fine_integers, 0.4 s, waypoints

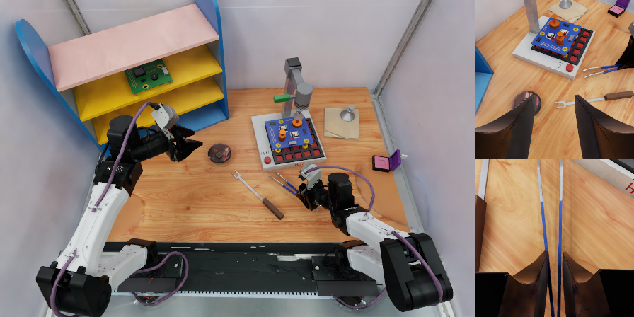R 241 -182 42, 61 61 -51, 71 -71 0, 16. L 284 144 318, 57 -80 -18, -82 -58 1, 42. Camera -180 -12 966, 52 4 -85, 2 -100 -4
24113,-18232,4215,-22578,-9329,-12856,1610,28409,14358,31846,18129,-9316,15105,4176

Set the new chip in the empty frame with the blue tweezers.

23414,-17967,3617,-22317,-9450,-12740,1392,28413,14348,31818,18131,-9313,15088,4204
